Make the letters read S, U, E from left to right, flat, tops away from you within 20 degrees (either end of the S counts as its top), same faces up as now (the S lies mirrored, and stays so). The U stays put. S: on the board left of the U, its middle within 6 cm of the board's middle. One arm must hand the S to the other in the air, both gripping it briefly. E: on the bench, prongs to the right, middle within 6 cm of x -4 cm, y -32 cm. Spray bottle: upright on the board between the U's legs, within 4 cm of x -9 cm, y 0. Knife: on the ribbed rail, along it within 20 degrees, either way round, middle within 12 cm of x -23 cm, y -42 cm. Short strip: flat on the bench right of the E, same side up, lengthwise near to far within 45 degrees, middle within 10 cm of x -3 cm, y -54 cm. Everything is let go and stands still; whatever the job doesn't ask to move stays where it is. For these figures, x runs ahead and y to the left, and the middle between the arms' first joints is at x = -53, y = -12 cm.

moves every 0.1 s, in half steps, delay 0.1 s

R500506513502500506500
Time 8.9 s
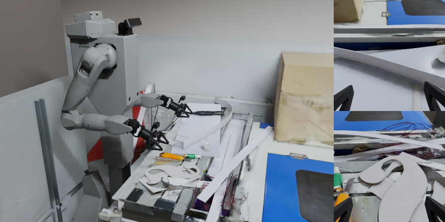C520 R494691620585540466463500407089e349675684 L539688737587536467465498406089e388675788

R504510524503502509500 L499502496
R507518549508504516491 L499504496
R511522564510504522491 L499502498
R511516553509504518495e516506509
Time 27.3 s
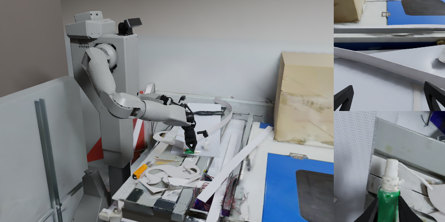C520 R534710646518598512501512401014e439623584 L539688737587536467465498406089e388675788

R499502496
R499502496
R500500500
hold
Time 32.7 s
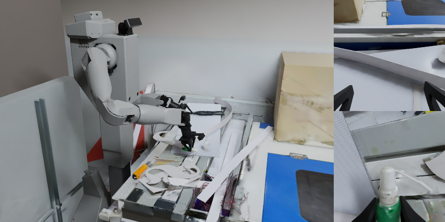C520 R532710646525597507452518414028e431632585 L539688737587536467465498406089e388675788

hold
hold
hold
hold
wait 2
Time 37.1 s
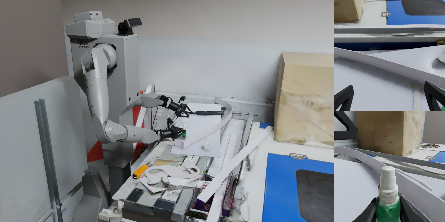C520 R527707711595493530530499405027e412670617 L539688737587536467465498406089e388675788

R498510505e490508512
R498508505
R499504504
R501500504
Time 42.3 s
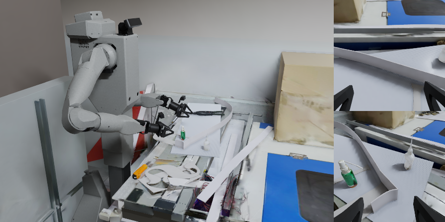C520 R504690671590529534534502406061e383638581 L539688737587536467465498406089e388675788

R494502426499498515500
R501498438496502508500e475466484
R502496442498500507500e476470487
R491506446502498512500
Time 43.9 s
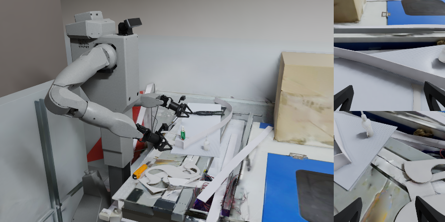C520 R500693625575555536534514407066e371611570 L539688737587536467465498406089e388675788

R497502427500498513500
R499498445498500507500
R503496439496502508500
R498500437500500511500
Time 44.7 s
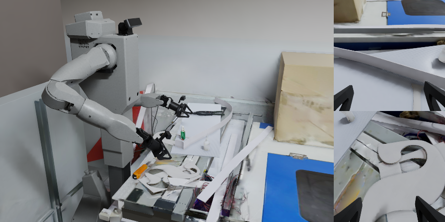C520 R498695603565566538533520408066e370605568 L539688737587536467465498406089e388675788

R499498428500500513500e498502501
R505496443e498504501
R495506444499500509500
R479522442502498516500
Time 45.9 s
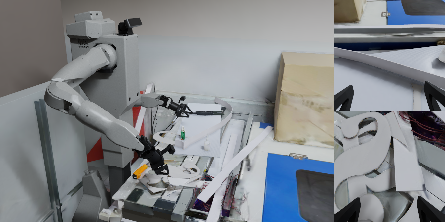C520 R495697568549579538529527408070e374605568 L539688737587536467465498406089e388675788

R512508481501498504500
R509506484501498504500
R508504486
R505504485499500503500
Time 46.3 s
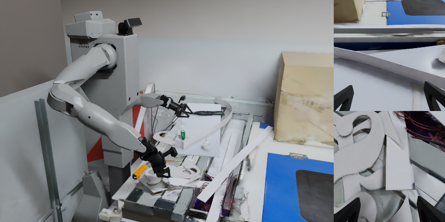C520 R496698564546580540529529409070e376608568 L539688737587536467465498406089e388675788

R508508493
R511510500
R512514504503498501500
R508510505
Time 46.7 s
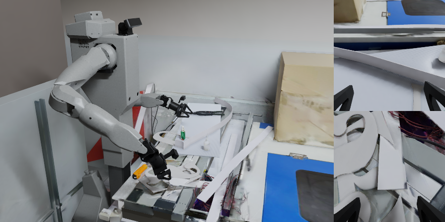C520 R497699562545580539528529408070e378609568 L539688737587536467465498406089e388675788

R505506502
R503502503
hold
R501500504
R501502504
R501502504
hold
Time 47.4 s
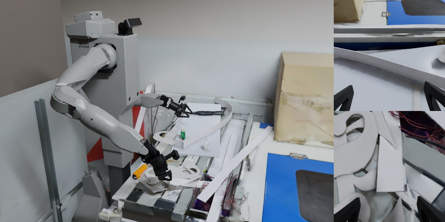C520 R498700562544580540528529409070e379611568 L539688737587536467465498406089e388675788

hold
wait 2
R507508502
R512516504
R524532513
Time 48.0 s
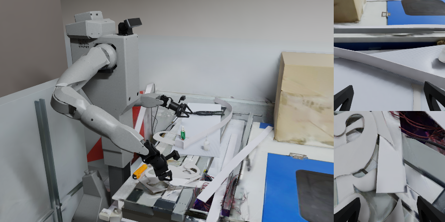C520 R499701562544580540528529409070e380612568 L539688737587536467465498406089e388675788

R528540518499502498500
R523534517
R516528515
R512524510
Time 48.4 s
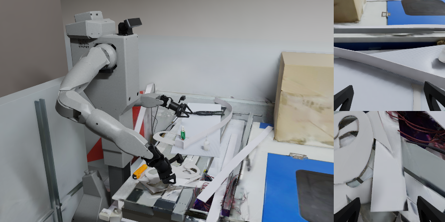C520 R504707565545580539528529408070e384616570 L539688737587536467465498406089e388675788

R509524507
R508518505
R507514508
R507514506
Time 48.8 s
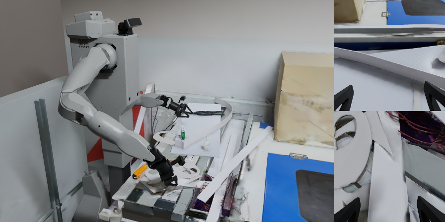C520 R505710566545580539528529409070e386619571 L539688737587536467465498406089e388675788

R506514504
R506516504
R504512505
R503508503
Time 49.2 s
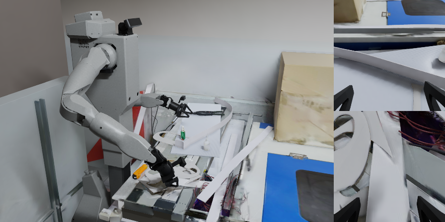C520 R507712567545580539528529409070e388621571 L539688737587536467465498406089e388675788

R503504501
R499504498500500500460
R499504498500500500460
R499502498500500500460
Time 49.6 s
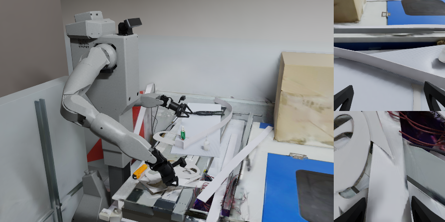C520 R507713567545580539528529409054e388621571 L539688737587536467465498406089e388675788

R498502501500500500460
R498502501500500500460
R498502501500500500460
hold
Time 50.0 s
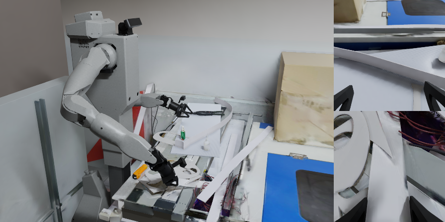C520 R507713567545580539528529408051e388621571 L539688737587536467465498406089e388675788

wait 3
R492498496
R485494495
R469486486
R453480477
R442476470
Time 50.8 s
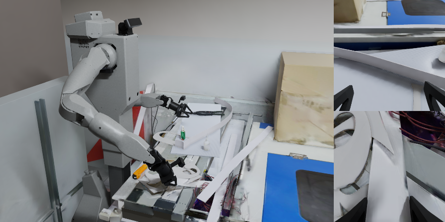C520 R504712566545580539528529409051e386619571 L539688737587536467465498406089e388675788

R440474469
R448476479
R456476491
R480482516
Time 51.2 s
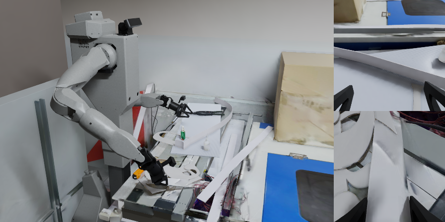C520 R493709562545581539528529408051e378612569 L539688737587536467465498406089e388675788

R499488537
R512492555
R521494569
R522494571
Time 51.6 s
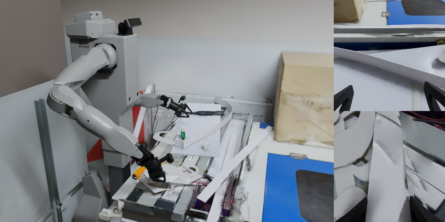C520 R492707568545581537527527408051e375610569 L539688737587536467465498406089e388675788

R523494568
R523494568
R525494568
R520492565
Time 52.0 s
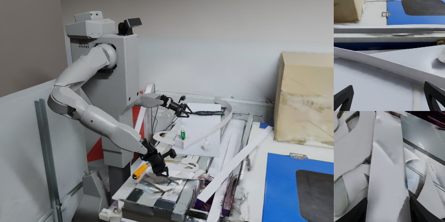C520 R496707579545581537527527408051e376611569 L539688737587536467465498406089e388675788

R516490562e500520506
R493484539e486500503
R473484519
R447480494
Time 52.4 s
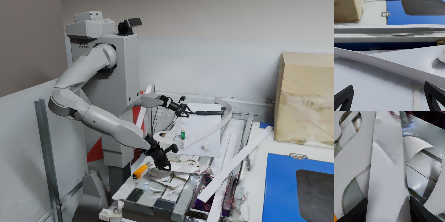C520 R497705590545580539528529408051e375612569 L539688737587536467465498406089e388675788

R436470470
R454478472
R456480473
R457480482
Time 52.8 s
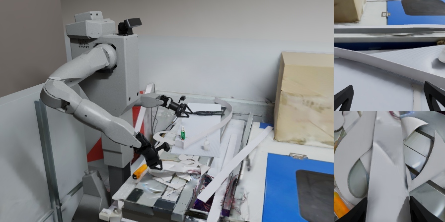C520 R487701585545581538527528408051e368603568 L539688737587536467465498406089e388675788

R460478489
R463480481
R469484484
R473486491
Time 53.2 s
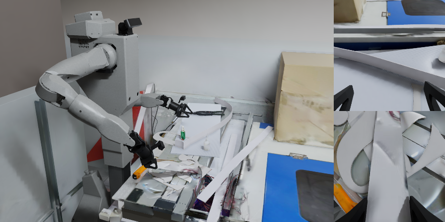C520 R480698583545580539528528408051e364596568 L539688737587536467465498406089e388675788

R478488491
R484490491
R489490493
R488492496
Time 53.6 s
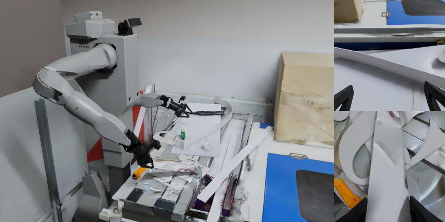C520 R476697581545581539528528408051e362591568 L539688737587536467465498406089e388675788

R489492498
R488492496
R489492493
R494492496
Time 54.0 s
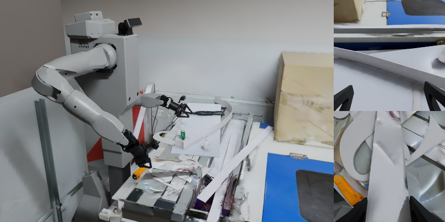C520 R474696580545581539528529408051e361589568 L539688737587536467465498406089e388675788

R499494498
R501496502
R501496504
R501496504
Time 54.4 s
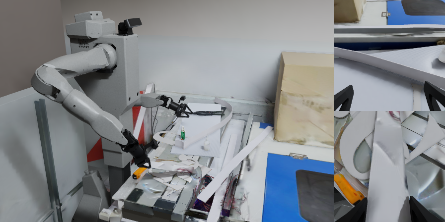C520 R473696580545581539528529408051e361588568 L539688737587536467465498406089e388675788

hold
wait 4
R498502501497506499490
R497504503497510497490
R489508506492518495490
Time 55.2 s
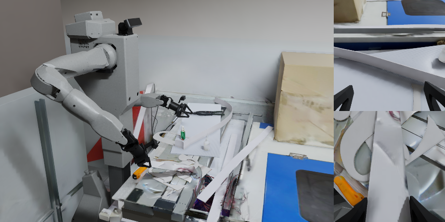C520 R474695580547580537526528407051e360587568 L539688737587536467465498406089e388675788

R484512510489526493490
R478512515489532493490
R478512516488532491490
R479516518488532490490
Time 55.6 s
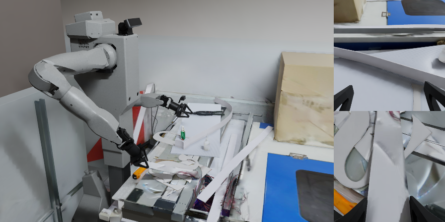C520 R471697582557579520508519402051e358583569 L539688737587536467465498406089e388675788

R479520518488532490490
R478528521490534491490
R479532523490534491490
R479534525490532489490
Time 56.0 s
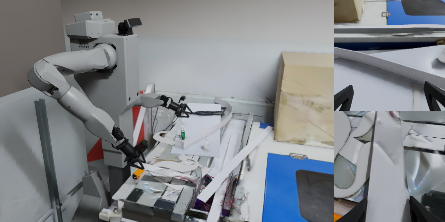C520 R467701583565576496484509402051e356583569 L539688737587536467465498406089e388675788

R480536533490532489490
R479538531490532491490
R483536530490530489490
R485536529490530489490
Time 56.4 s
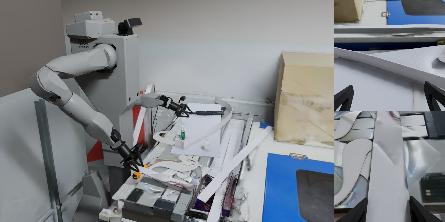C520 R462707585567569473460503408051e357591569 L539688737587536467465498406089e388675788

R483538530490532489490
R487540528493524492490
R493538526498514494490
R498526513499508496490
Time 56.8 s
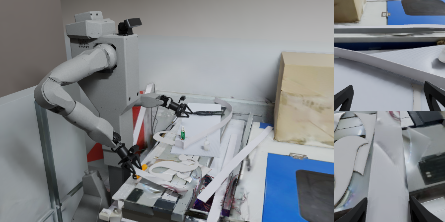C520 R459714591564563456443501418051e359603571 L539688737587536467465498406089e388675788

R498522501497506499490
R502518499
R503518501
R502518506
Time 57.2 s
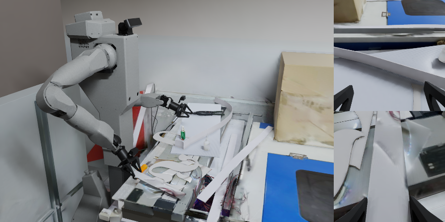C520 R458718591563562453440500420051e360608572 L539688737587536467465498406089e388675788

R501514504
R503512501
R503514501
R503510503e495516508
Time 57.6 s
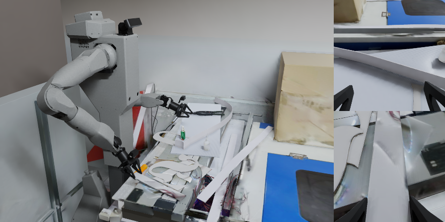C520 R458720591563562453440500420051e360611573 L539688737587536467465498406089e388675788

R501506504e492512507
R496506506
R496506506
R499502504
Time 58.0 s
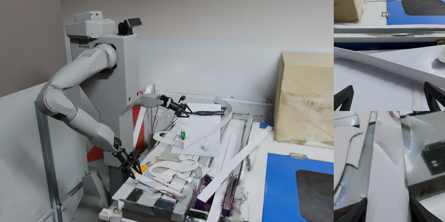C520 R458721591563561453439501420051e360612573 L539688737587536467465498406089e388675788

hold
hold
hold
hold
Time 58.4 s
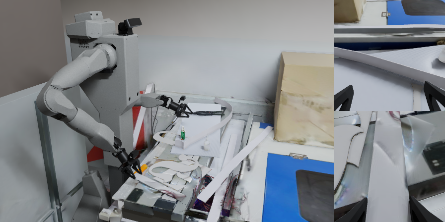C520 R458721591563561453440501420051e360612573 L539688737587536467465498406089e388675788

R502500499497500499522
R500500500497500499522
R500502500500500500520
hold
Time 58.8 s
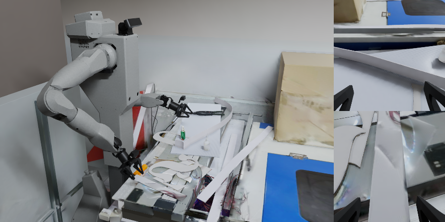C520 R459721591564560453440500420070e360613573 L539688737587536467465498406089e388675788

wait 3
R496490501
R492480503
R492456507
R493438509
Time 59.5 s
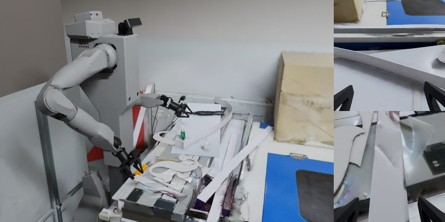C520 R458719592564561453440500420072e359611573 L539688737587536467465498406089e388675788

R498428511
R504428511
R512444509
R513458506
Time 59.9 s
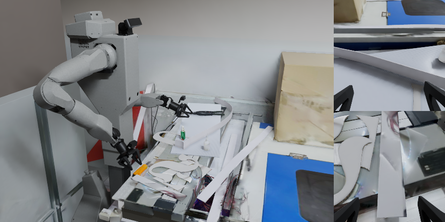C520 R457707595563562453440500420072e358603571 L539688737587536467465498406089e388675788

R507480502
R502492499
hold
R504498499
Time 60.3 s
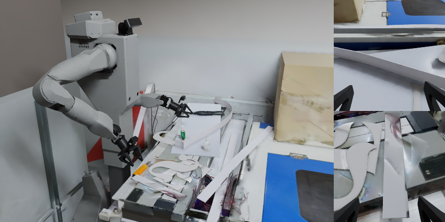C520 R458704596564561453440500420072e358600571 L539688737587536467465498406089e388675788

R503498497
R504498499
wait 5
R501500502500494500500
R503502503501490502500
R505504507501478502500
R508504510499468503500
